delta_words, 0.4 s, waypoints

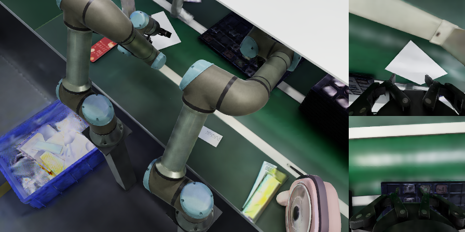R 363 1326 958, 0 100 0, -68 0 73, 62. L -72 1365 1196, 26 82 51, -89 0 45, 88. Camera 1418, 0 89 46, 100 0 0

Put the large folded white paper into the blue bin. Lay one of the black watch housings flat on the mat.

R right 2 down 17 away 5 close 1 L right 1 down 12 away 3
